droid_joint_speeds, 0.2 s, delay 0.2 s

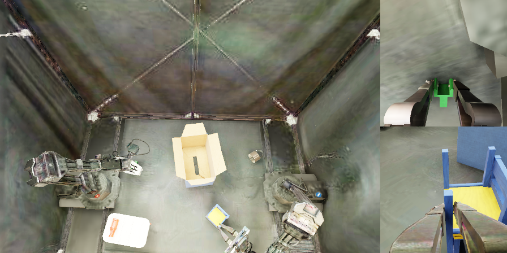R joints 60 29 27 -73 88 147, -175 -127 99, 67 72 -20, 73 -68 1, 7. L joints 26 -18 71 21 27 -59, 113 318 16, 24 -9 -97, 37 93 0, 27. Camera -234 23 1239, 44 -1 -90, 2 -100 1

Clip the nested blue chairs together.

[0.03, 0.01, -0.02, 0.03, 0.02, 0.02, 0.16, -0.11, -0.40, -0.16, -0.18, 0.55, 0.17, 1.00]
